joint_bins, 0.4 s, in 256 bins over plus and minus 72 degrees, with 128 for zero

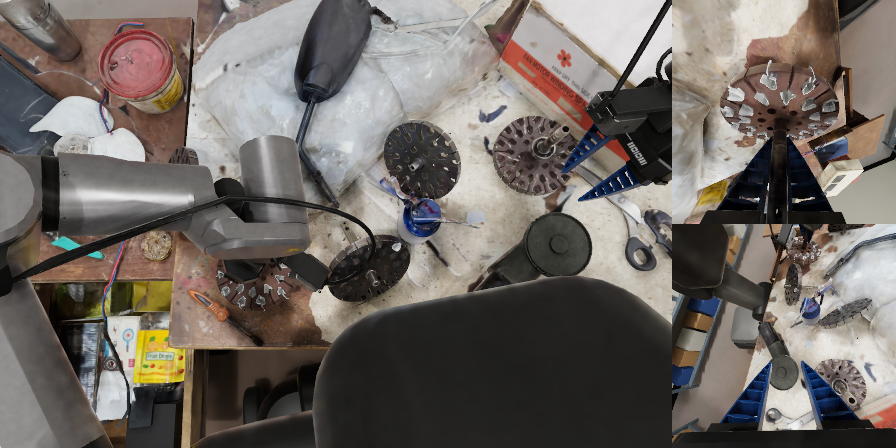R joints -79 -98 85 -91 43 -85 3, 268 -317 248, -29 50 -82, 96 10 -28, 41. L joints -93 42 -102 -111 -97 -74 -54, 277 150 86, -5 26 -96, -79 58 20, 17. Camera 148 28 863, 19 -4 -98, -18 -98 0

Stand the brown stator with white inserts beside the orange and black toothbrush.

128 128 128 128 128 128 128 107 131 123 127 127 123 131 120 0
